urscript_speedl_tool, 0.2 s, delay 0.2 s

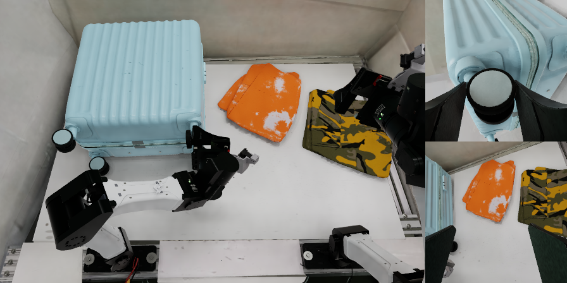R 311 554 440, -4 35 94, 94 32 -8, 95. L -52 764 473, 0 24 97, -3 97 -24, 61. Camera 955, -1 86 51, 100 1 0

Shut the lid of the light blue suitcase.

speedl(in_tool([0.000, 0.000, 0.000, 0.00, 0.00, 0.00]), a=5) # right
rq_move(1) # right
speedl(in_tool([0.052, -0.037, -0.034, -0.01, 0.00, 0.01]), a=5) # left
rq_move(58) # left
